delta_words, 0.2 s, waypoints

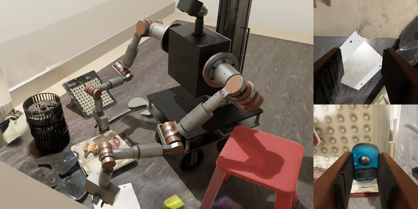R -355 1259 1540, 0 100 -1, -51 1 86, 21. L -259 1129 882, -25 96 12, -87 -28 40, 35. Base. Camera 1386, 0 56 83, 100 0 0

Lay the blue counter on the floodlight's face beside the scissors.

R right 1 down 23 near 15 cw 1 close 21 L right 0 tipaway 0 close 1 B500500502
